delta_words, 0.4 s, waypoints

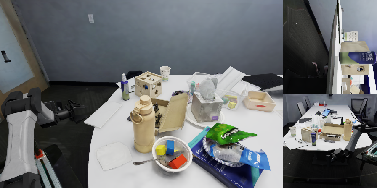R -360 542 680, 71 16 68, 18 -98 4, 73. Camera 549, -2 53 85, 100 3 0

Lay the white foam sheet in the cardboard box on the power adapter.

R right 66 down 1 near 23 tipnear 5 cw 6 tipright 6 open 1
